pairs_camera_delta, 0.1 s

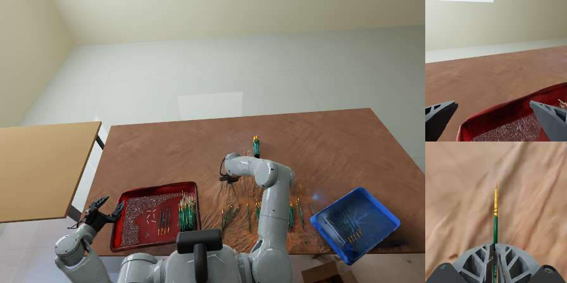R 112 245 1278, -1 51 86, 97 -20 13, 4. L -458 277 1009, 29 -52 80, 96 21 -21, 79. Camera 1152, -3 -65 -76

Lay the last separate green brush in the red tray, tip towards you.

R: position x=-4 y=-27 z=-28 rotation rx=+0.4 ry=-2.5 rz=-2.7 grip=-4
